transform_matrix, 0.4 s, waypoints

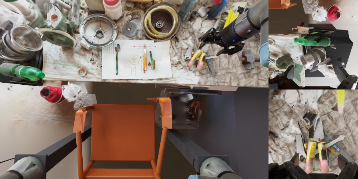R 606 -416 106, 0 0 -100, -47 -88 0, 81. L 371 538 410, 46 1 -89, 1 100 2, 87. Camera 374 -61 625, 8 0 -100, 0 -100 0
right matrix: 0.880 -0.475 -0.004 0.606 -0.475 -0.880 0.001 -0.416 -0.004 0.001 -1.000 0.106; gripper: 0.081
left matrix: -0.890 0.012 0.456 0.371 0.019 1.000 0.011 0.538 -0.456 0.019 -0.890 0.410; gripper: 0.087

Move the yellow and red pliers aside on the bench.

right matrix: 0.880 -0.475 -0.004 0.605 -0.475 -0.880 0.001 -0.416 -0.004 0.001 -1.000 0.027
